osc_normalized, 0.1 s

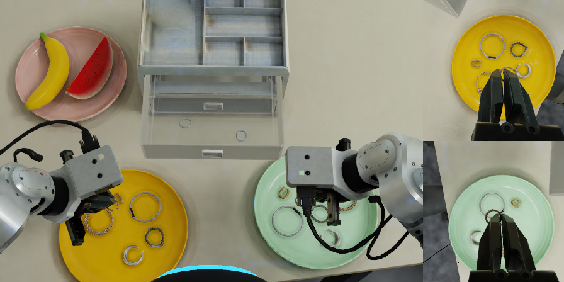R 251 -125 130, 3 50 -87, 100 0 4, 2. L 236 150 134, 24 -47 -85, -91 -41 -2, 4. Camera -1 -2 874, 41 1 -91, 2 -100 0

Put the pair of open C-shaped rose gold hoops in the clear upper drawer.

[0.113, 0.060, 0.067, -0.017, -0.007, -0.068, 1.00, 0.118, -0.079, 0.059, 0.016, 0.008, 0.056, 1.00]
